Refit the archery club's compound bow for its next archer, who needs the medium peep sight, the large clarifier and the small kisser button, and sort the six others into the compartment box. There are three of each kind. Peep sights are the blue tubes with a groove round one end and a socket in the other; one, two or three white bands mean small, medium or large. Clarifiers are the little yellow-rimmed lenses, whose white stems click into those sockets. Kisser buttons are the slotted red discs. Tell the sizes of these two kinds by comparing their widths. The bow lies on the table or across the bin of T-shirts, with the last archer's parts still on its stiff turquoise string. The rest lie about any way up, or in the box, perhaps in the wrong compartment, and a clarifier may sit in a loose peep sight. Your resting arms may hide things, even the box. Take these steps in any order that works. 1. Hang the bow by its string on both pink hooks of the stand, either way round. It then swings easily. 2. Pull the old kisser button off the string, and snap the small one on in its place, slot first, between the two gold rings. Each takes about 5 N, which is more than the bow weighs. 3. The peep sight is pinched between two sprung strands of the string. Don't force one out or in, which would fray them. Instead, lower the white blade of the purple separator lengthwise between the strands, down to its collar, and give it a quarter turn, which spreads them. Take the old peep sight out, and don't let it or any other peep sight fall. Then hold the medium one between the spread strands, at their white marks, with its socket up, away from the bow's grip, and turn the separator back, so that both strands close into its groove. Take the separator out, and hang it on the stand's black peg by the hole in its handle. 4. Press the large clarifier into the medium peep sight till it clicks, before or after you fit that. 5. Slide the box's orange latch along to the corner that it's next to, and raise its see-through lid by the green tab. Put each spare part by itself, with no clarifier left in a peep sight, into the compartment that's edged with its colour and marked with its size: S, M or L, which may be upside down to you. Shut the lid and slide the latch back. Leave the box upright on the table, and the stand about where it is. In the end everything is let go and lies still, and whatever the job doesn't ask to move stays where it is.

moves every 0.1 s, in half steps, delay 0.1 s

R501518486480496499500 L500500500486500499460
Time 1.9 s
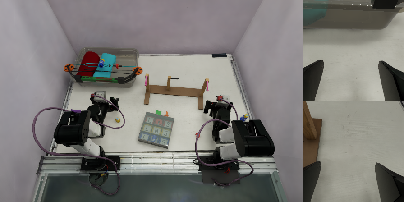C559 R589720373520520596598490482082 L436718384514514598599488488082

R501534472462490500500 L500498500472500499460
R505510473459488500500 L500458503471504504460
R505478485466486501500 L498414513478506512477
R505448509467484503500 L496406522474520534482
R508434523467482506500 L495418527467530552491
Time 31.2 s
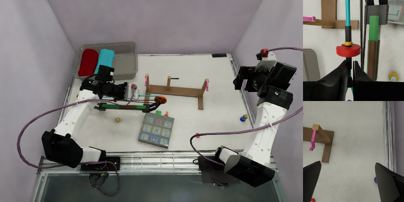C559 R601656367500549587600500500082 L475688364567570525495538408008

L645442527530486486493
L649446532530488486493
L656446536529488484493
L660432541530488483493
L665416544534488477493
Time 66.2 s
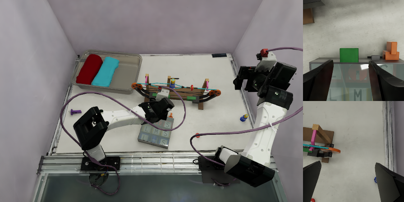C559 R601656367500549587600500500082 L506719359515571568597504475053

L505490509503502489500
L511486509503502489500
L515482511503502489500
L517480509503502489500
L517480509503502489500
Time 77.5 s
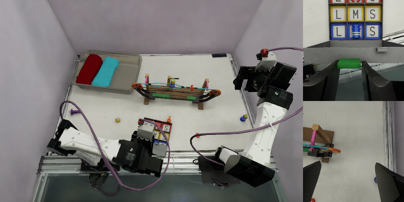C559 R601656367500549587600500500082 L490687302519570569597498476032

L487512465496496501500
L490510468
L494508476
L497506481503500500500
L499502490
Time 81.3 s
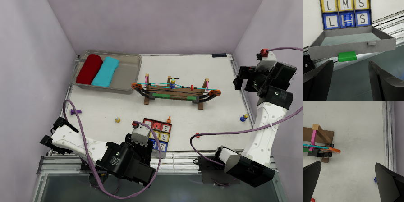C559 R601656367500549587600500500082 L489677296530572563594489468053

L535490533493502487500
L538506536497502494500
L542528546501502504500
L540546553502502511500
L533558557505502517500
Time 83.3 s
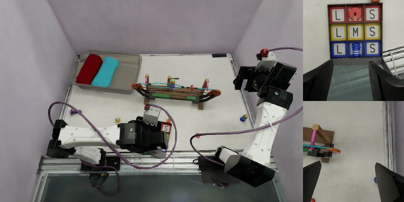C559 R601656367500549587600500500082 L495687317519571568597499474053

hold
hold
hold
hold
L504508504496494498478
L510516507492486497478
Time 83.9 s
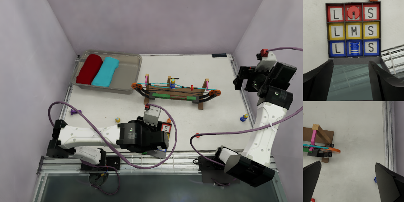C559 R601656367500549587600500500082 L495687317519571567597499474048

L519530518485476495484
L527540524478466493500
L538550536474454489500
L545552543470446485500
L549552553468440480500
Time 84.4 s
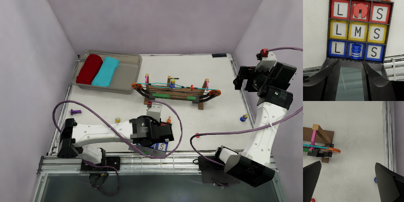C559 R601656367500549587600500500082 L497698323502579561600502494032

L548554559468436477500
L543554564471436478500
L537556564474438480500
L530548559478444482500
L526542555482448484500
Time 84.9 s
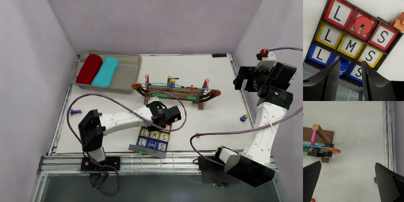C559 R601656367500549587600500500082 L501713337484589543595501532032

L522528545486458485500
L520520539491466487500
L516510529493474490500
L512502525498480491500
L513494518499486493500
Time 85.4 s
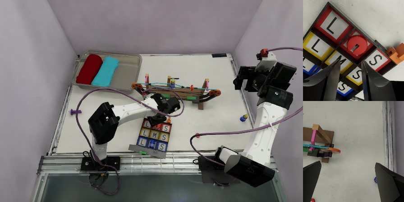C559 R601656367500549587600500500082 L501720344479592532587502550032

L514488512502492493500
L515484508502494493500
L514484506502494493500
L513484505502494493500
L514482506502494493500
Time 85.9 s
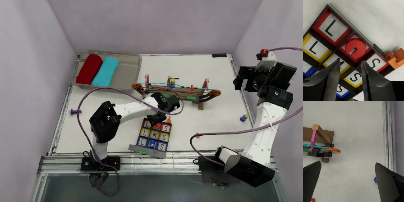C559 R601656367500549587600500500082 L502721345479593532586502551032

L510486505502496496500
L504490502
L496498498
L493500495
L494502497
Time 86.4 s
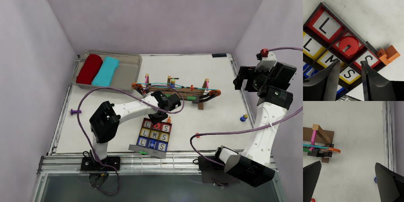C559 R601656367500549587600500500082 L503719346481593532585499553032

L496502498
hold
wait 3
L504510502503500497500
L508520506503500494500
L510538505503500494500
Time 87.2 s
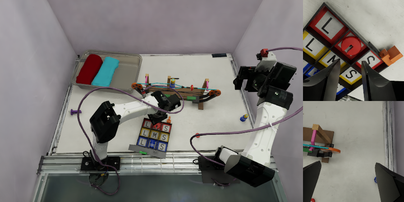C559 R601656367500549587600500500082 L503719346481593532585499553032

L507558505503500494500
L500568500
L497570497500500500500
L494556497500500500500
L493542495499500501500
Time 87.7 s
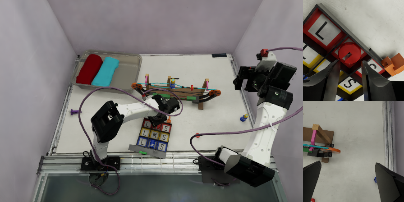C559 R601656367500549587600500500082 L503728346481593532585499553032

L493530495
L493520495
L493518495
L492516494
L492516494
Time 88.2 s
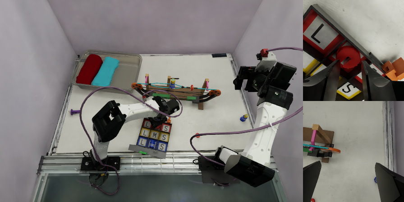C559 R601656367500549587600500500082 L504729346482593533585498553032

L490516493
L492514494
L497508497
hold
hold
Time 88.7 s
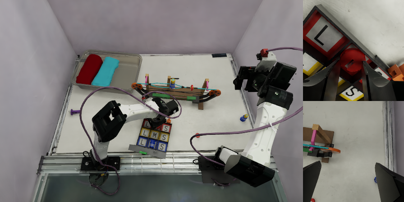C559 R601656367500549587600500500082 L502731346481593532585499553032

hold
hold
hold
L499500499500500500519
L499500499500500500519
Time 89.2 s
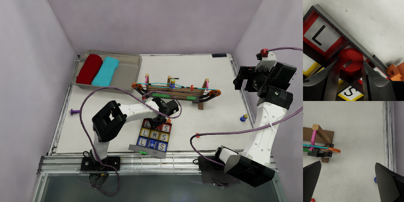C559 R601656367500549587600500500082 L503731346481593532585499553036

L499500499500500500514
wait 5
L499504499
L500508500
L499510499
L496514498
L496514498
L496514498
L497514497
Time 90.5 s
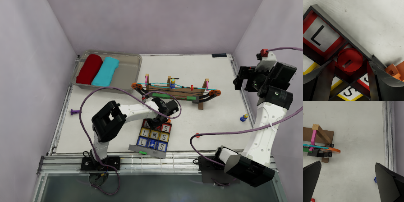C559 R601656367500549587600500500082 L503731346482593533585498553049

L496512498
L496512498
L496512498
L497512497
L496512498
L496512498
L496512498
L496512498
L496512498
L496512498
L496512498498500504495
L496512498498500504495
L496512498498500504495
L499508499500500503495
L499504499500500503495
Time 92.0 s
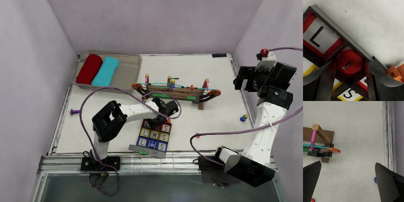C559 R601656367500549587600500500082 L503733346482593532585498553043

L500500500500500500495
L500500500500500500495
L500500500500500500495
L500500500500500500495
L500500500500500500508
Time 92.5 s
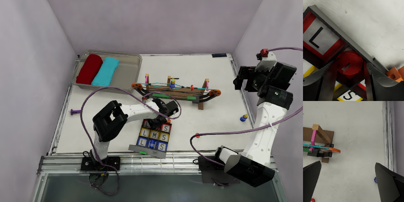C559 R601656367500549587600500500082 L503733346481593532585498553039

hold
hold
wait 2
L500500500500500500490
hold
hold
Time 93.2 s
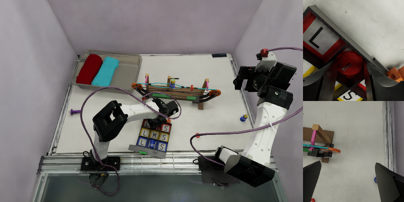C559 R601656367500549587600500500082 L503733346481593532585498553039

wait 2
L497488497499500501490
L492478494498500504490
L489460494
L488440492497500506490
L489426494
L497414497
L508418503503502494490
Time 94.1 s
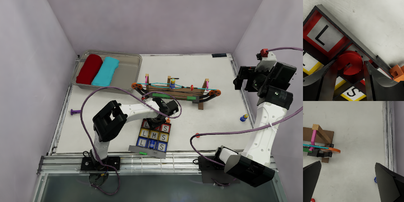C559 R601656367500549587600500500082 L500730344476593529584505554039

L518422511508502488490
L518436511508502488490
L519442512509502486490
L521446511509502486490
L521448511508502488490
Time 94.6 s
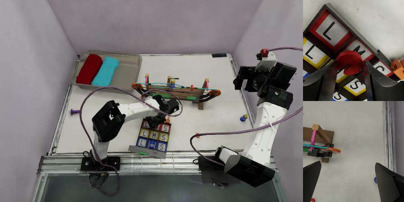C559 R601656367500549587600500500082 L500727344476593529584505554039

L521448511508502488490
L519448512509502486490
L519454512508502488490
L511468506506502492490
L506488503
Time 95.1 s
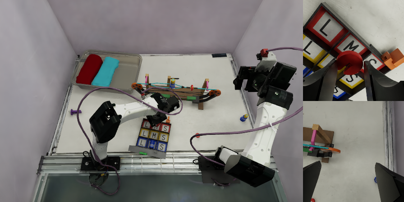C559 R601656367500549587600500500082 L503720346482593533584498554039

L500506500
L497510500
L497510500
L497510500
L497510500
L497510500
L497510500
L497510500
L497508500
L497506500
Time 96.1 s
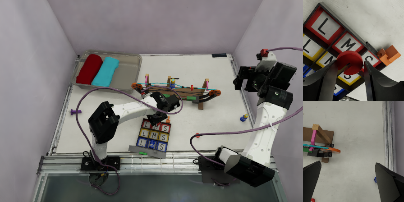C559 R601656367500549587600500500082 L503720346482593532584498553039

L497504500
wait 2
L493502504
L486502508500502500490
L473502512
L464500517
L455494522
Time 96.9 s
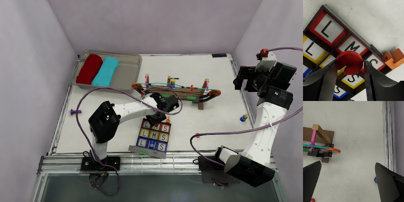C559 R601656367500549587600500500082 L499723346479593531585502552039

L454484523505502493490
L461478520506502492490
L468478516506502492490
L478482512505500493490
L481486509505500493490
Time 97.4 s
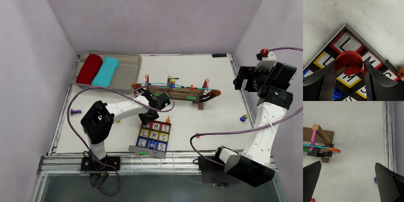C559 R601656367500549587600500500082 L490723348478593530585503552039

L490486509505498493490
L495484507505498493490
L501482507505498493490
L503482506505500493490
L503482506505500493490
L503482506505500493490
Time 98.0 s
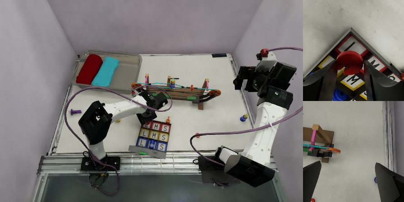C559 R601656367500549587600500500082 L488724348478593530585503552039

L503484506505498493490
L503490503
hold
hold
L501504499
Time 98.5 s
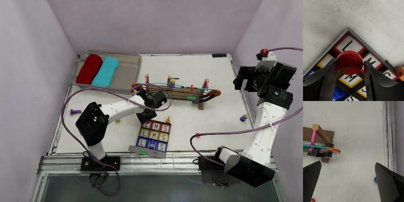C559 R601656367500549587600500500082 L489721349481593532585499553039

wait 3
L503510500500498500490
L504518502500496497490
L507530499500494497490
L509540498502494496490
L509542498500496497490
L509546498
L506538497499498501490
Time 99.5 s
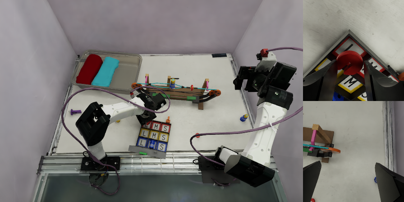C559 R601656367500549587600500500082 L488726349481593532584498554039

L503534494497500503490
L502524496
L502516496
L503512497
L503512497
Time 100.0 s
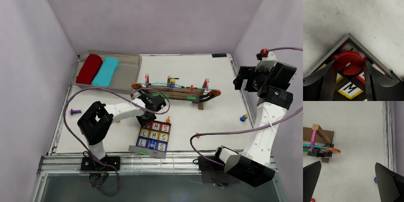C559 R601656367500549587600500500082 L488729349481593532584498555039

L502512496
L502512496
L502510496
L502506496
L503502497
L503498497
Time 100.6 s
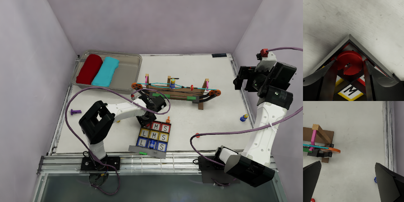C559 R601656367500549587600500500082 L488730349479593531584500555039

L503498497
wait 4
R494504503501508507460 L500498500500500500514
R490508504502516514460 L501498499500500500509
R480520505505526526460 L496484496499500501507
R469528507507534534483 L490470493496500504500
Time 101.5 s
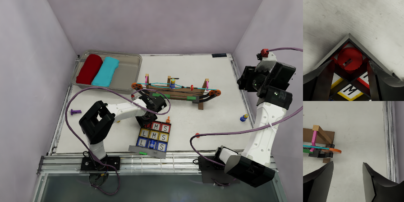C559 R600657367501549587600504496040 L489730348480593531584500555048

R460532507511540542488 L489446491496500504500
R457532509515546549500 L490424493
R456534511516548553500 L496412498
R456534511519550556500 L501410501503500497500
R457532509520548557500 L505430506503500494500
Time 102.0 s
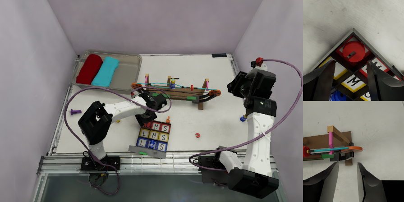C559 R588667366505548588593530478028 L488722348478593530584503555048

R460532510524548559500 L507454507505500493500
R464530508526548561500 L522474518512498489500
R466528507527548562500 L537482531519498482500
R469524507528546564500 L559486546529498473500
R471522507530546565500 L575488561537498466500
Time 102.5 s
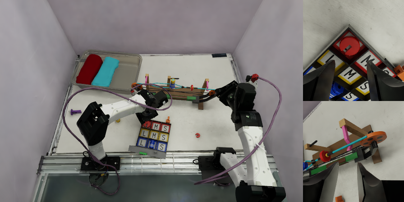C559 R578677365509543590571561464028 L491719350482593533583497555048

R474518510532544568500 L592490573547496460500
R475514515535544571500 L600488582553494454500
R475510526538542577500 L608480585557492447500
R473504536542540581500 L614470586561490442500
R473502541539536575500 L611456580561490439500
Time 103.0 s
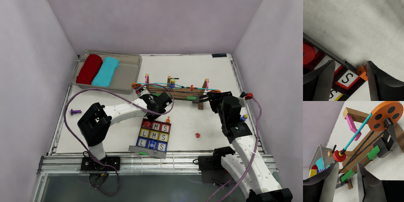C559 R570685366511534594534587465028 L507721359502584554578465551048

R473496544537532570500 L609446574562488438500
R479500539527526556500 L602432567559488435500
R484504533521520543500 L595422562558486433500
R491510519513514529500 L584412553554484432500
R491516511506510519500 L577404549551484429500
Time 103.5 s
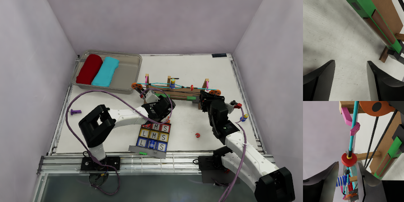C559 R563691372513529595503596471028 L524715367524561575559429539048

R497508506505508512500 L570396541550484427500
R500508503504506507500 L566392537547484424500
R506506500503506503500 L564390534544484427500
R507506499501506501500 L561390531540486428500
R507506499501506501500 L555404531532488438500
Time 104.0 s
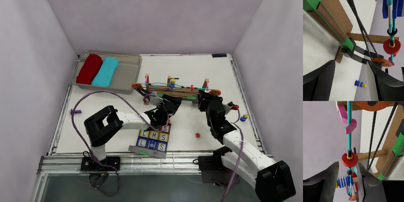C559 R562691373512527595498596473028 L536703371536532588527406523048

R507506499 L552416531528490447500
R504506499 L545424529522492456500
R503504500 L547424528520494460500
L539428521518494467500
L532438520515496472500
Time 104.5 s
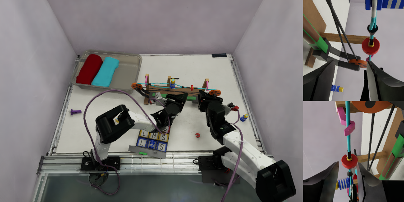C559 R563692373514527595497596473028 L543699374537517591508402515048

L522448515512496478500
L514452512509496483500
L509452510509496486500
L509454510509498486500
L510456507509498486500
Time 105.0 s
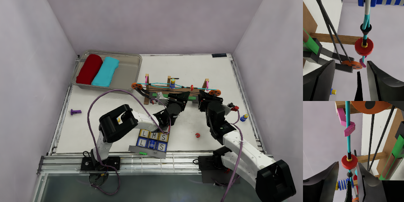C559 R563692373515527595497596473028 L545697375537514592505401514048

L510456507509498486500
L508460506508498488500
L505474506505500493500
L501490501
hold
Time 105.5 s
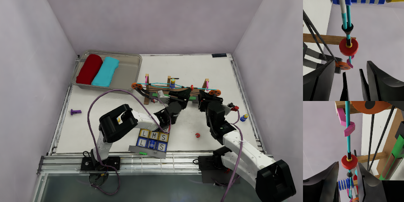C559 R563692373515527595497596473028 L546691376537509593498401510048

hold
L500504500
L500504500
L500504500
L500504500
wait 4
R500498508501498499500 L504506510
R499496520504496499500 L506510519500502503500
R499496531506494500500 L513514529
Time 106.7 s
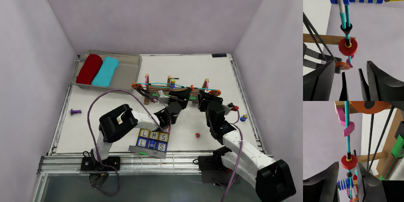C559 R563693373514528595497596473028 L546691376537508592499400510048

R501492540507494499500 L520518536
R501488540507496499500 L518516540
R500484538509496498500 L515512540
R499482534509496498500 L511506533
R499478531509498498500 L507502529500498500500
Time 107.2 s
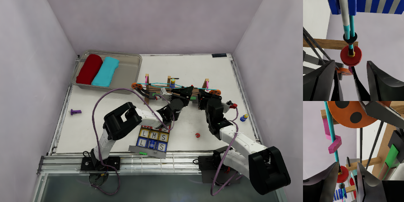C559 R564699379514531594497595469028 L550693382538508592499400509048

R498470524510498499500 L503504521
R496462520510498499500 L502506514
R496456517513498499500 L498508510
R495458515513498499500 L498508510
R495458515511498498500 L497506508
